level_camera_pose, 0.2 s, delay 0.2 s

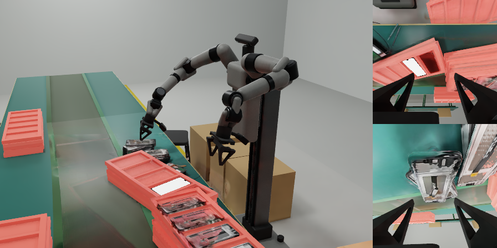R -248 753 1876, -42 91 -4, 10 0 -100, 88. L 118 611 1286, -24 97 -9, 34 -1 -94, 89. Camera 860, 0 34 94, 100 0 0
R438688719458591496510500400088 L530653571476597491534499406089

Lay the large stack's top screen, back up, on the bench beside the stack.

R438690719458591495510499401090 L530653571477597491534499406089
